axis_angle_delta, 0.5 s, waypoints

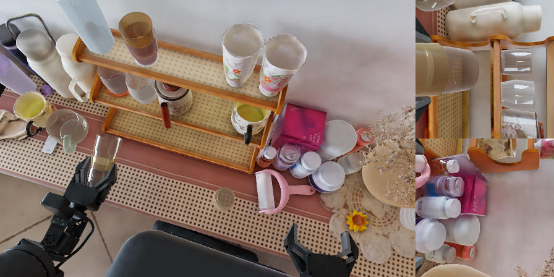R 255 -221 178, 95 16 -28, 17 -99 1, 107. L 232 345 92, 98 3 -18, 3 -100 -1, 65. Camera 166 14 814, 30 10 -95, 32 -95 0

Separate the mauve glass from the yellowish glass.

left position: 0.0 0.0 -1.1; rotation: -0.12 0.99 0.06 2.6; gripper: 5.0
